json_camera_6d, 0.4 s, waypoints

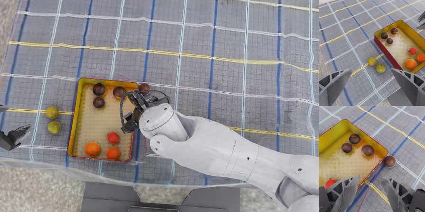R -57 11 978, -29 -19 94, 82 -55 14, 45. L -368 31 883, 35 -24 91, 80 59 -15, 75. Camera 1035, 0 -25 -97
{"right": {"position": [-0.057, 0.011, 0.978], "rotation": [-0.491, -0.813, -0.314, 0.822, -0.552, 0.142], "gripper": 0.045}, "left": {"position": [-0.368, 0.031, 0.883], "rotation": [0.497, -0.772, -0.397, 0.795, 0.588, -0.148], "gripper": 0.075}}

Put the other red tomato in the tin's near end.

{"right": {"position": [0.101, 0.060, 0.976], "rotation": [-0.491, -0.814, -0.310, 0.823, -0.550, 0.140], "gripper": 0.044}, "left": {"position": [-0.368, 0.032, 0.883], "rotation": [0.497, -0.772, -0.397, 0.795, 0.588, -0.148], "gripper": 0.075}}
